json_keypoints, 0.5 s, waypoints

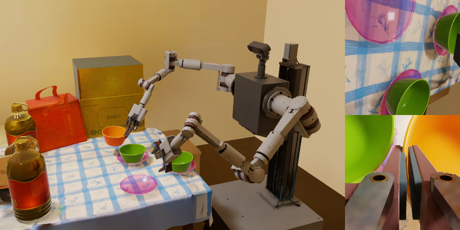R 763 -245 132, 56 18 -81, 72 -59 36, 3. L 725 254 207, 19 -69 -70, 16 -68 71, 78. Base. Camera 1089 1509 905, -31 -89 -34, -94 33 0
{"right": {"points": [695.9, -267.4, 229.5, 754.7, -238.6, 128.3, 771.2, -252.2, 136.6]}, "left": {"points": [702.2, 336.4, 291.3, 732.7, 220.4, 242.0, 716.6, 287.5, 172.1]}, "base": [0.0, 0.0, 0.000]}

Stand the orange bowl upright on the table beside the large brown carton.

{"right": {"points": [588.6, -336.7, 201.6, 647.0, -311.1, 99.5, 659.7, -325.5, 105.1]}, "left": {"points": [702.1, 336.3, 291.3, 732.7, 220.4, 242.1, 716.7, 287.4, 172.1]}}
